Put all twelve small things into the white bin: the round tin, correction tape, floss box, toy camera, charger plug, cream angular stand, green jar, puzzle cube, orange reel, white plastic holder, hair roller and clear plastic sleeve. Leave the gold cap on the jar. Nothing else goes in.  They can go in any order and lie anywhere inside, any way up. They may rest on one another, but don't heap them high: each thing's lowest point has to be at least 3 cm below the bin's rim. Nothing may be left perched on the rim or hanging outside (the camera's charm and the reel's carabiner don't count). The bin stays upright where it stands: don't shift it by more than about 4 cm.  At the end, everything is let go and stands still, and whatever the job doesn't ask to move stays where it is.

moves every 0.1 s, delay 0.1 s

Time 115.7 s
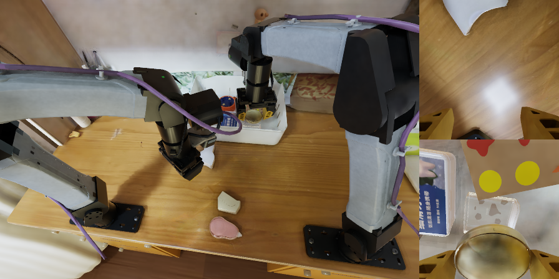C554 R528616348501600497600499499054 L477614306494600497568502426050

R499517508503501501490 L539496483503486494500
R500521506 L546498478502486494500
R501517505 L535498482502489495500
R501513506 L533497484502489495500
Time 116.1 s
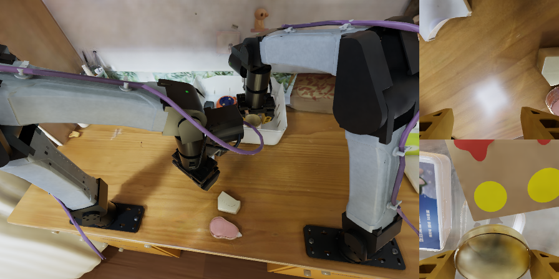C554 R527621348500600498600500499054 L486616300495600498574502433050

R500511506 L532495485502489495500
R501512505 L535496484501490495500
R502510504 L529496485501492496500
R502507504 L524495488501493496500
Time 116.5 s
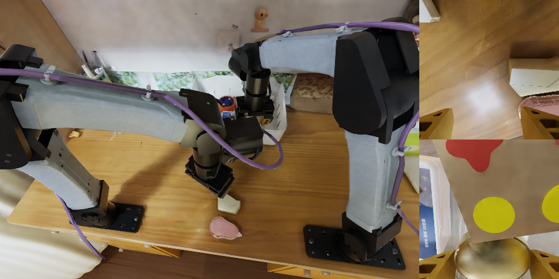C554 R527623349500600500600500499054 L494618296496600498579502439050

R502506503 L521494489501494496500
R502505502 L521494489501495496500
R503505502 L519494490501495496500
R503505502 L518494491501496496500
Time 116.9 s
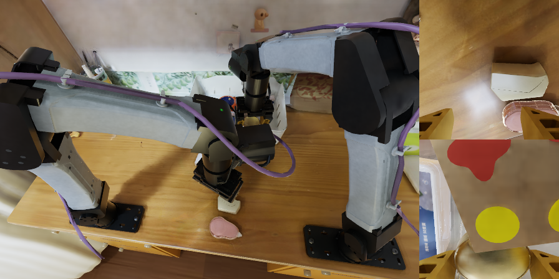C554 R527624349499600500600501499054 L498619293496600499581502442050

R503504502 L515493493501496496500
R503504502 L515493493500497496500
R503504502 L515493492500497496500
R503504502 L516494491500497497500
